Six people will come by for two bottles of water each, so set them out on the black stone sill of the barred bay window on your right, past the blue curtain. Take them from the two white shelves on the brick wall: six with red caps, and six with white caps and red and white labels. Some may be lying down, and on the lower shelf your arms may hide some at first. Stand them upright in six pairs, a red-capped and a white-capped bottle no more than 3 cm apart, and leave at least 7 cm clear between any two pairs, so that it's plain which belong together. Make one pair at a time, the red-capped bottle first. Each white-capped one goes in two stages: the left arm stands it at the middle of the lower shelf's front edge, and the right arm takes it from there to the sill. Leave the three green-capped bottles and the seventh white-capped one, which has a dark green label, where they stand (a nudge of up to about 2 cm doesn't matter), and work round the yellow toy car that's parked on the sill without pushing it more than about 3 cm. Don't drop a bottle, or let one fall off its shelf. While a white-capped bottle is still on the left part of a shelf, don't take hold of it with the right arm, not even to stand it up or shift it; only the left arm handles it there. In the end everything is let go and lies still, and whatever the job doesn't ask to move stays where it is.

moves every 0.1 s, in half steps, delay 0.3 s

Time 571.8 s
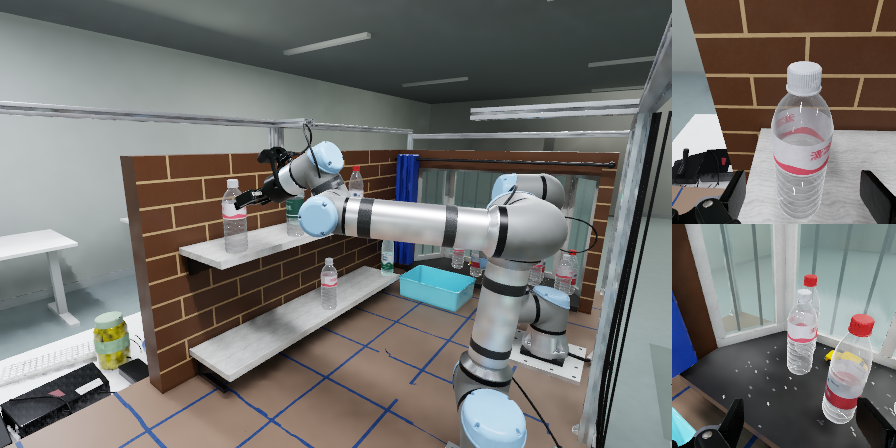C513 R660623692502542591600500498087 L434537491427542553559500581088

R299502470500458500500
R230502439500444500500
R290502448500456500500
R222502409500442500500
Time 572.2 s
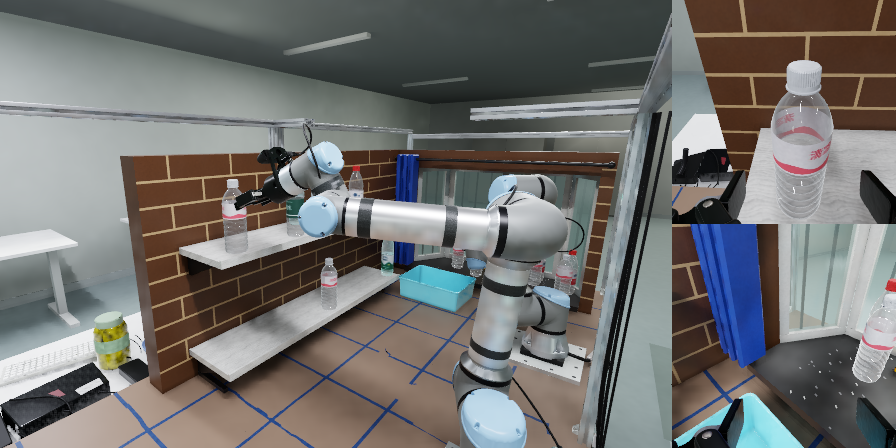C513 R635623690486542590599500515087 L434537491427542554559500581088

R286502423500456500500
R222502376498442499500
R287502399498456499500
R230504344498442499500
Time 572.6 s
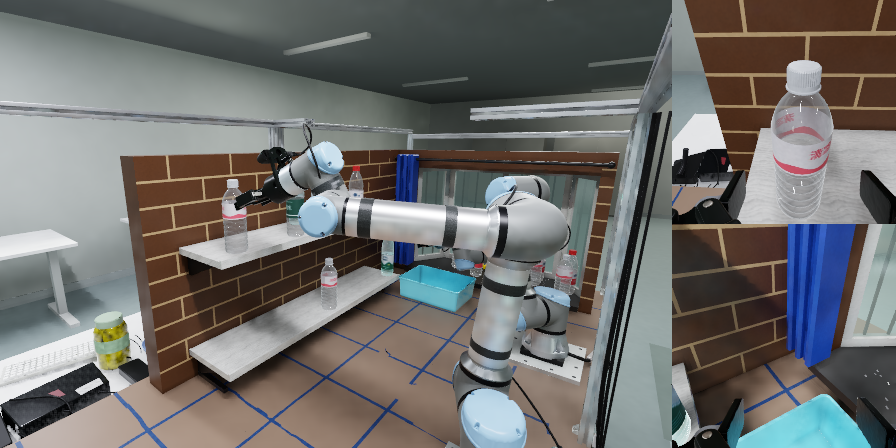C513 R602623682466542584592500538087 L434537491427542554559500581088

R293504373500454500500
R244504318500442500500
R307504354500456500500
R267504297500444500500
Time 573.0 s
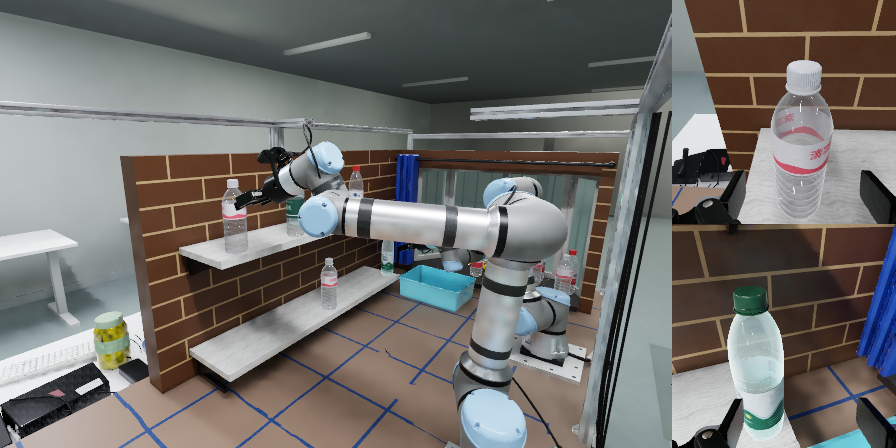C513 R573623668449543574582499557087 L434537491427542554559500581088

R326504338500456500500
R295504283500446500500
R346504331500460500500
R326504281500450500500
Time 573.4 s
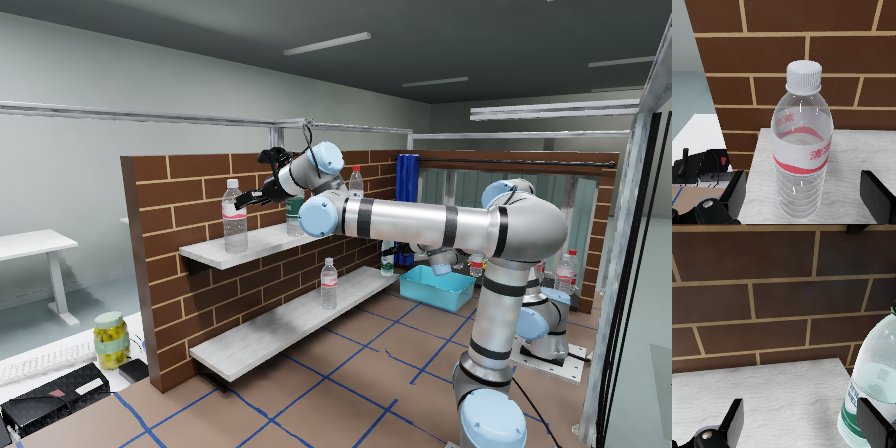C513 R547624648434543562569500573087 L434537491427542554559500581088

R372504330500462500500
R357504289500456500500
R359504266500452500500
R388504307500462500500
